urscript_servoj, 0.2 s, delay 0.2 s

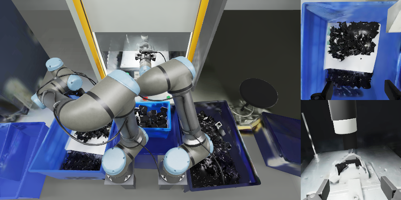R joints -59 -129 -106 35 62 14, 778 7 592, 96 1 -28, -1 -100 -6, 87. L joints -38 -95 -113 -62 92 52, 396 448 541, 0 0 -100, 0 -100 0, 87. Camera -197 -25 1441, 55 0 -84, 0 -100 0
servoj([-1.0340, -2.2493, -1.8451, 0.6070, 1.0878, 0.2363]) # right
rq_move(1) # right
servoj([-0.6616, -1.6512, -1.9806, -1.0846, 1.6023, 0.9060]) # left
rq_move(1) # left

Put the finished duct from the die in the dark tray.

servoj([-1.0278, -2.2632, -1.8215, 0.5961, 1.0703, 0.2406]) # right
